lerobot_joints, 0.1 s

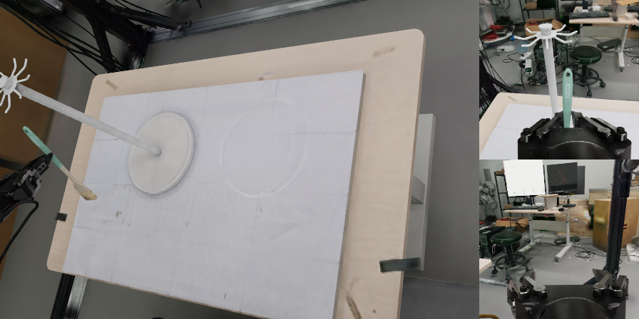R joints -103 63 53 119 30 -8 -21, 419 -317 139, 93 27 -26, 28 -96 -1, 88. L joints 42 57 45 -114 -118 -15 26, 312 629 337, 80 15 -58, 15 -99 -5, 12. Camera 153 -212 869, 23 58 -78, 16 -81 -56
{"right_j1.pos": -102.9, "right_j2.pos": 63.1, "right_j3.pos": 53.2, "right_j4.pos": 118.9, "right_j5.pos": 29.5, "right_j6.pos": -8.4, "right_j7.pos": -21.3, "right_grip.pos": 100, "left_j1.pos": 42.0, "left_j2.pos": 56.6, "left_j3.pos": 45.3, "left_j4.pos": -113.6, "left_j5.pos": -118.1, "left_j6.pos": -15.3, "left_j7.pos": 25.6, "left_grip.pos": 14}

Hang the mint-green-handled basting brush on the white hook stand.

{"right_j1.pos": -102.9, "right_j2.pos": 63.1, "right_j3.pos": 53.2, "right_j4.pos": 118.9, "right_j5.pos": 29.5, "right_j6.pos": -8.4, "right_j7.pos": -21.3, "right_grip.pos": 100, "left_j1.pos": 36.1, "left_j2.pos": 57.5, "left_j3.pos": 49.2, "left_j4.pos": -114.5, "left_j5.pos": -122.0, "left_j6.pos": -19.3, "left_j7.pos": 25.8, "left_grip.pos": 0}
